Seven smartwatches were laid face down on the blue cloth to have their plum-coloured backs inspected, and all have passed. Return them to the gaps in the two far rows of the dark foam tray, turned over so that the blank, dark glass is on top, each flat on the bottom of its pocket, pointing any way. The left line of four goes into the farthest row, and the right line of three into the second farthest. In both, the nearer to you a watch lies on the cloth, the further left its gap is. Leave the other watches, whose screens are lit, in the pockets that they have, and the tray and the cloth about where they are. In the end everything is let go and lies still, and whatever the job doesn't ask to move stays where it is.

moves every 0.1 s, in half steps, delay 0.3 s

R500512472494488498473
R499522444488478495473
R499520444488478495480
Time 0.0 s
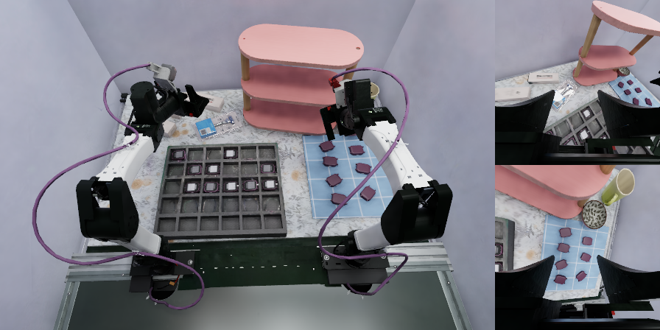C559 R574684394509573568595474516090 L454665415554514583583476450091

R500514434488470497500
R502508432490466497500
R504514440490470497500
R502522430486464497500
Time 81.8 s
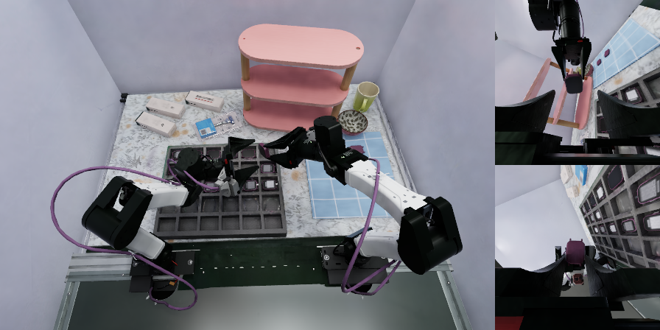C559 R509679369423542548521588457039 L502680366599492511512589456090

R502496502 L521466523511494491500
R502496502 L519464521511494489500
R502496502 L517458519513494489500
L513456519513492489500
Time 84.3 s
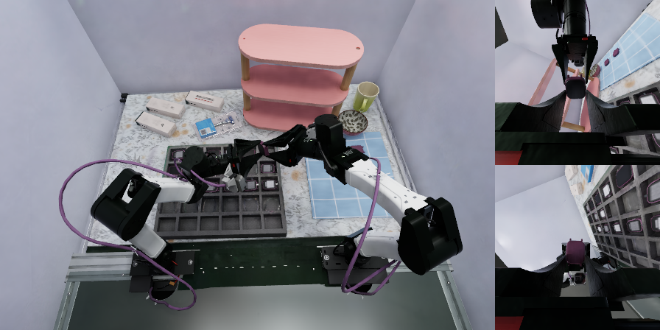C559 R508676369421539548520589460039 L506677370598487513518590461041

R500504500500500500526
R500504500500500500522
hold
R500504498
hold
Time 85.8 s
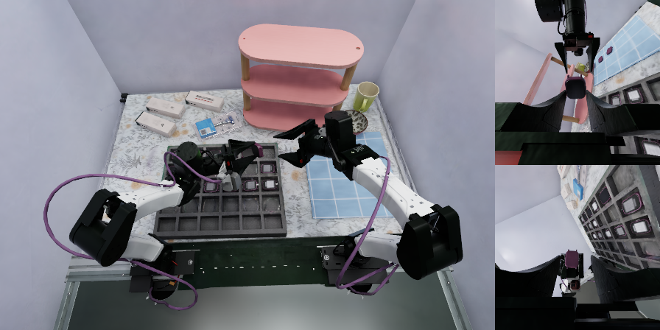C559 R519678373432549555521584450064 L501676367598498518511585449041

R580538501469528476500 L496546526468486530490
R582538503469526476500 L500554528468486532490
R574534503473524478500 L502546528472490528490
R580540505471526476500 L508540531474490528490
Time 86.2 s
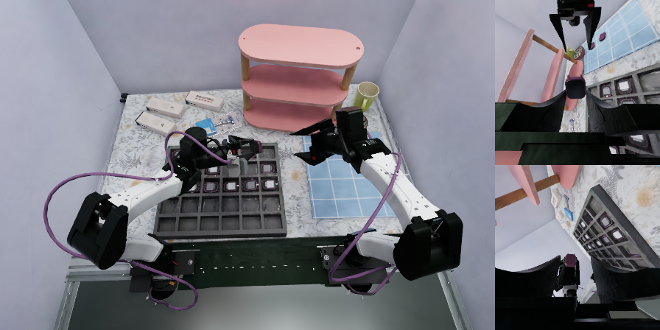C559 R532681376449564558521575437064 L500680373595517526505575434041

R584548503467526476500 L512540527472492530490
R576544503469524478500 L515536523476492527490
R584544503469526476500 L516538525474492528490
R586546499469526476500 L515544523472492530490
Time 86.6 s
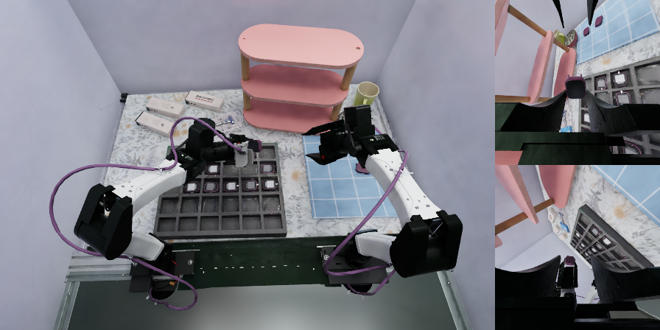C559 R542684377462573558520567429064 L500686378590533529501564423041

R580542499471524478500 L517538523474494526490
R586546499469528476500 L518540525474492528490
R588548497467528476500 L517546521472492530490
R578542495469524478500 L517540517474492526490
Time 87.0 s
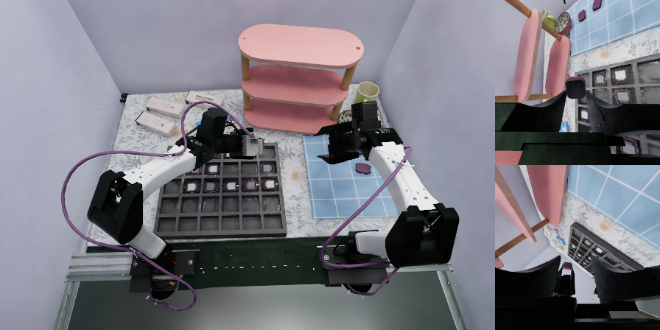C559 R553689379477581554517558420064 L502690384583547529498554416041

R586546495469526476500 L519544519472492528490
R589550493468528474500 L515550517468490530490
R579544493469524478500 L515542515472492526490
R583548491467528476500 L515546513470492528490
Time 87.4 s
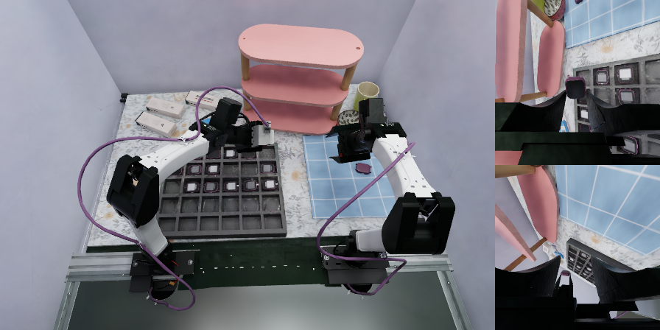C559 R565694381491588547512548413064 L505696389575560526496544410041

R587550489466528474500 L513552509466490532490
R575542489469526476500 L514542505472492528490
R581548487466530474500 L514550505470492532490
R583550485464532472500 L504560496464492536490
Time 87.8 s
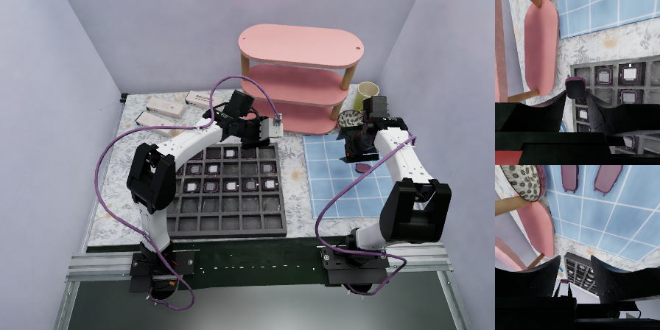C559 R575700382505592538507538408064 L507701395566572522496533406041

R569540484469528478500 L504544494470494528490
R571546482467532476500 L501548490470494530490
R569544478466534474500 L491552477468494532490
R559536482469530476500 L497532480474496526490
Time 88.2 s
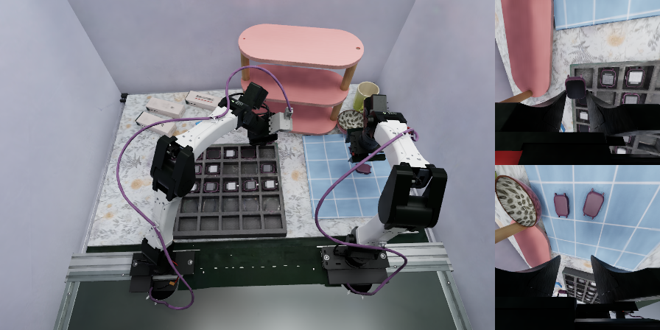C559 R584706383519595527502527404064 L511707400555582517497522402041

R557540479467532476500 L497532478477498523490
R552538473467530476500 L486534465477498523490
R552534473469530476500 L490524469481498519490
R542526473473524480500 L492520471483500515490
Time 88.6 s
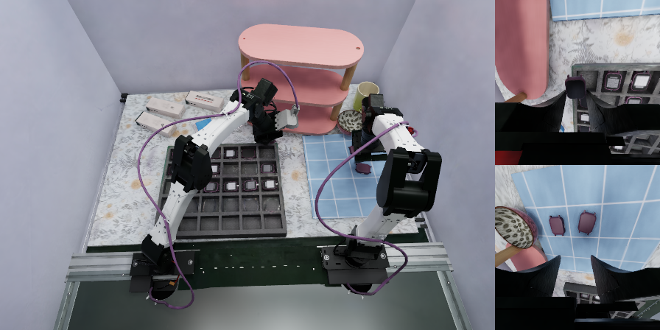C559 R591712384530594515494517402064 L512712403546588511500512401041

R532524470475522482500 L494522472485500513490
R528520472477520483500 L494522472485502513490
R524522473477518485500 L494526472485502513490
R520524473477518485500 L497522476487502511490
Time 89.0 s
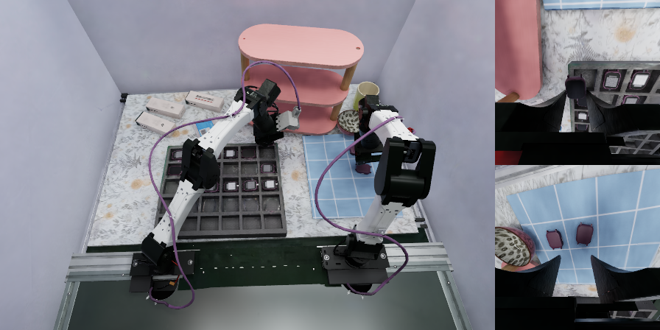C559 R596717385538592505486511401064 L511715403540591507501507400041

R520524471477516487500 L498524474485502511490
R520520473477516485500 L496524472489502509490
R516514473479512489500 L499516476492502505490
R512508473481510489500 L501512480494502504490
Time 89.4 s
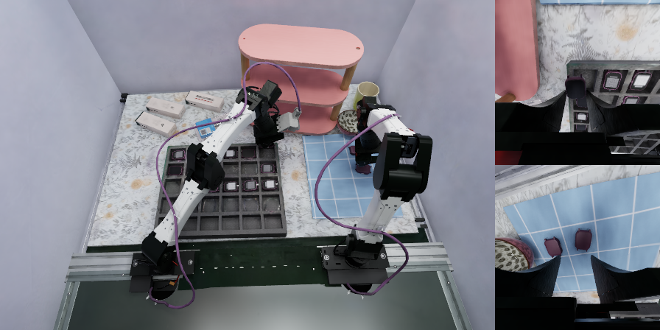C559 R599720385543590498481507402064 L511717402538593505502505400041

R508504470483508491500 L503510482494502504490
R508502472484506493500 L503508482494502504490
R508502472484506493500 L503508482494504504490
R508502472484506493500 L503508482494504504490
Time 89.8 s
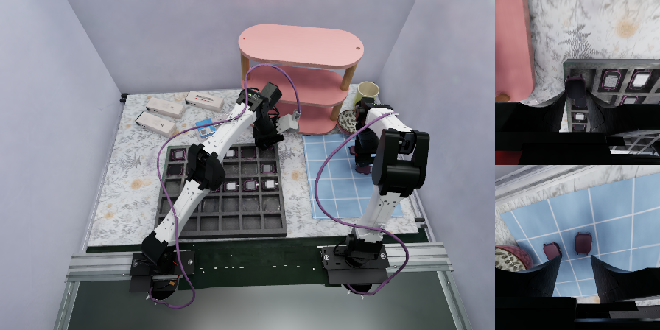C559 R600722385545589494478505403064 L510718401536593503502503400041

R508504474484506495500 L505508484496504504490
R503504476486504497500 L503506488
R501502482490502499500 L502504494
R499500488
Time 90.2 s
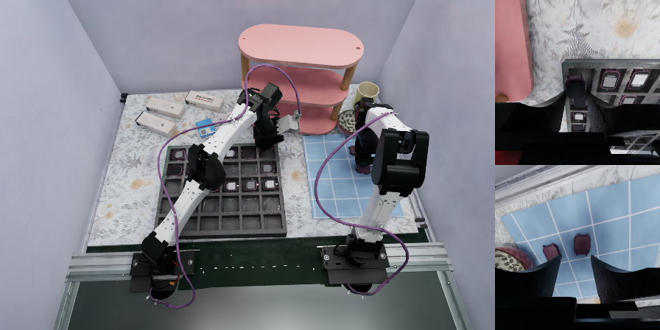C559 R600722384546588492476504403064 L510719400535594502502502400041

R498498494 L498498502
L498498504
hold
hold
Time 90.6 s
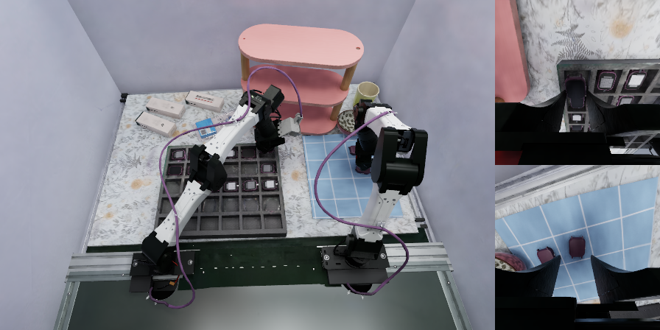C559 R601722381547587486475499403064 L511720398534594501501500400041

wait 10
R500514500 L506502500506506504490
R498514500 L506502498508506502490
R498514498 L502504498510504501490
R497530490 L506508494518510499490
R497542488 L508512493518508499490
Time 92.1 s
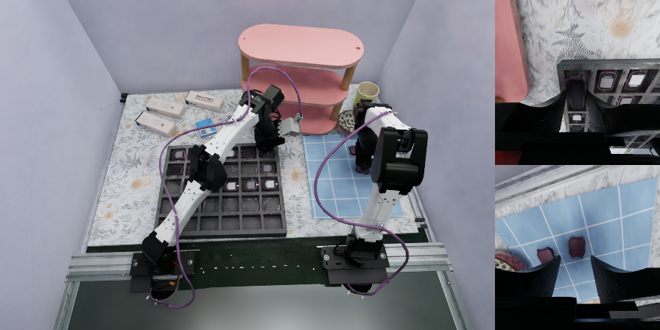C559 R601722382547587487475500403064 L510720399534594501501501400041

R497550486 L509516491516508497490
R497548490 L503520486510504497490
R498542492 L487520479
R497534490 L489502485506500496490
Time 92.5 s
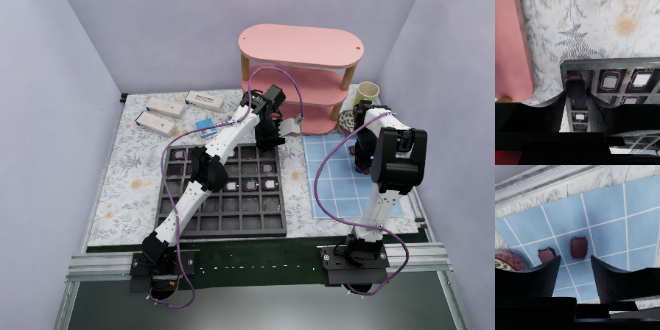C559 R601724382548587489475501403064 L512719400533594505498507400041

R497528488494500502500 L496494492508500493490
R497524486494500502500 L500494496511500491490
R497524482492500502500 L504494498513500489490
R497522482492500502500 L504492500513500489490
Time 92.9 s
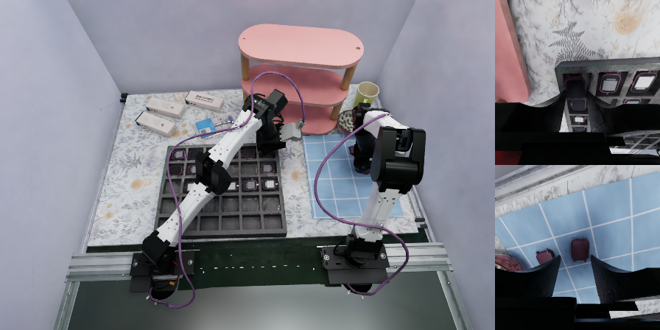C559 R601727383548587490475502403064 L511723398529596503496504400041

R497518484492500502500 L504500500513500489490
R497512490 L504506500513500489490
R498506496 L504510502513500489490
L502516502513500489490
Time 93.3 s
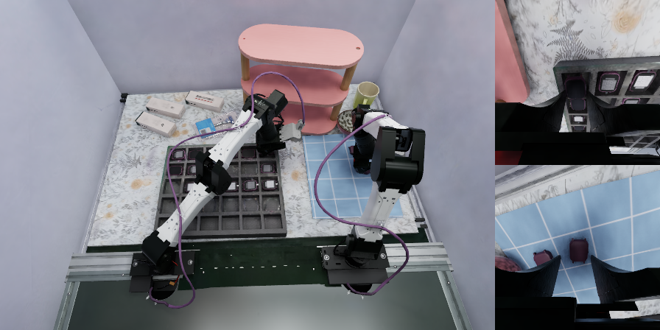C559 R601728382548587488475501403064 L511723398529596502496504400041

L502522502513500489490
L502522502513500489490
L502518502513498487490
L504516502513498487490
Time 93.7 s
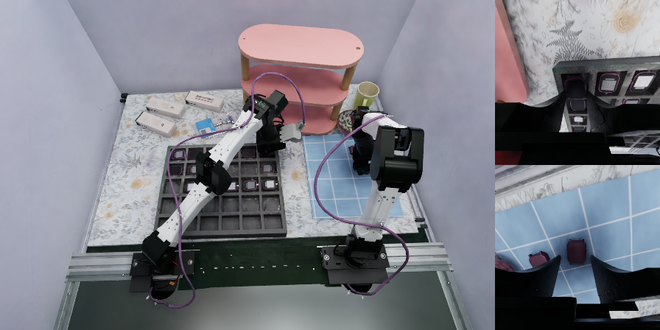C559 R601730381547587487475499403064 L511723398528596502496504400041

L504510504515498487490
L504504504515498485490
L504504504515498485490
L502504502515498487490
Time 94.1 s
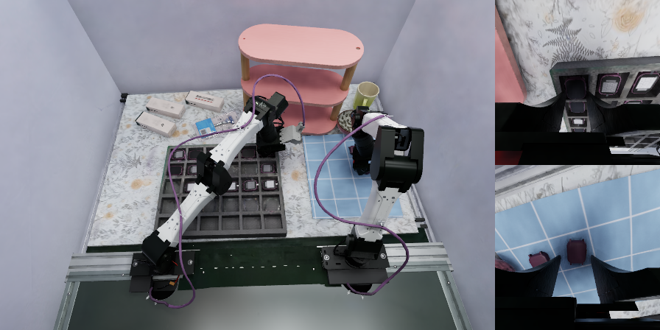C559 R601730381547587487475499403064 L511725398528596501495502400041

L500502500513498487490
L500500498513498487490
L498500498513498487490
L498498498513498487490
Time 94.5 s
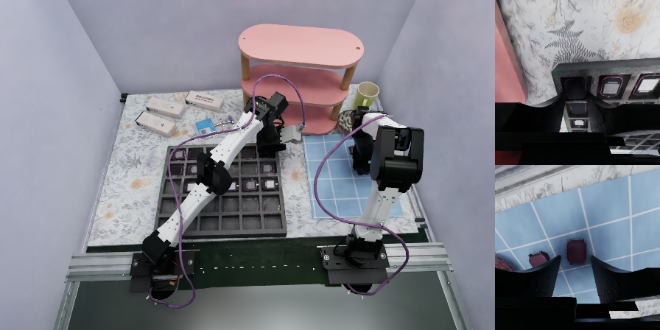C559 R601730381547587487475499403064 L511726398528596502495503400041

L498498496513498487490
L498498498513498487490
L498498496513498487490
L498498498513498487490
L498498496513498487490
L498498496513498487490
L498498498513498487490
L498498498513498487490
L498498498513498487490
L498498496513498487490
L498498498513498487490
L498498498513498487490
L498498498513498487490
L498500498513498487490
L498498496513498487490
L504488504504500496514
L504488504504500496508
L504488504504500496506
L504488508506500496500
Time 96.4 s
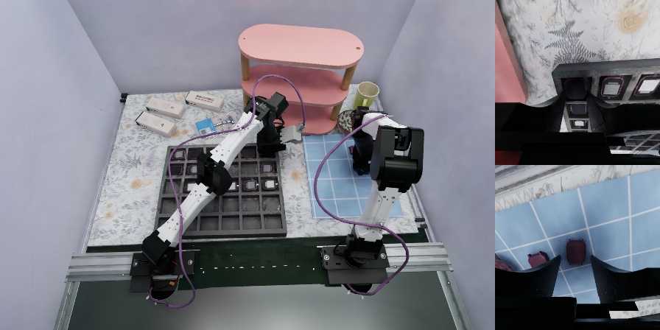C559 R601730381547587487475499403064 L511726398528596502495503400041

L504486508506500496500
L504488508504500496500
R500502500 L504476508504500496500
L504466508504500496500
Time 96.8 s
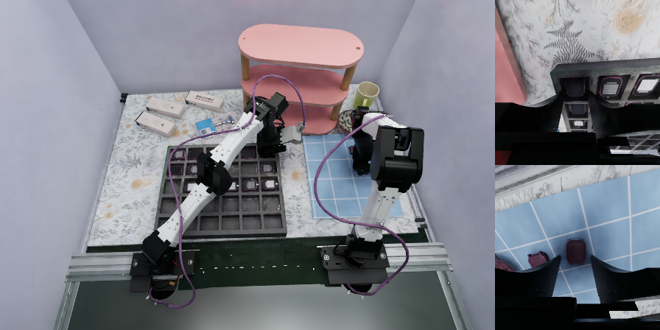C559 R601730381547587487475499403064 L511726398528596501495503400048

R500504500 L504456506504500496500
R500506500 L502450504
R500506500 L483462485496500506500
R500506500 L459498457481498519500
R500504500 L440536434466498530540
L427554419458498539540
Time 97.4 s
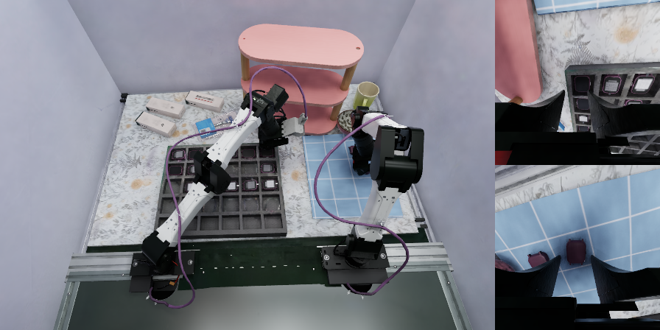C559 R601730381547587487475499403064 L515714402537592511496514401048

L417554409455498541533
L416542407458498539506
L427522419468498528500
L449504445485498515500
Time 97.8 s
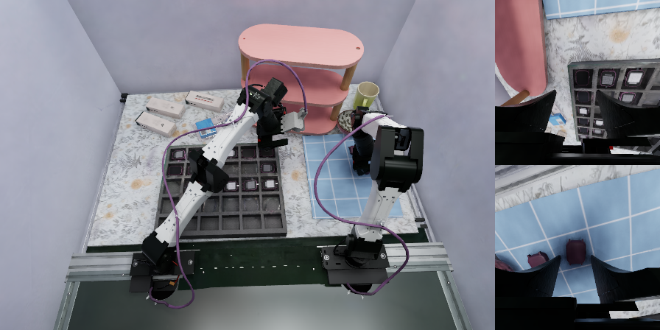C559 R601730381547587487475499403064 L513709399536593510496513401087

L459508455494498508500
L462518460494498506500
L464532462494498508500
L466538464494498508500
